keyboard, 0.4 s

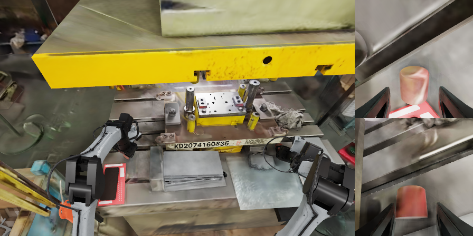R 531 839 534, 2 57 82, 95 25 -20, 49. L -260 826 512, -8 99 14, 87 14 -47, 56. Camera 870, -1 74 67, 100 1 0

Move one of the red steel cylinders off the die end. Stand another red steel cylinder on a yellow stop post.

R> a1 f3 w4 x1 L> a1 f6 w1
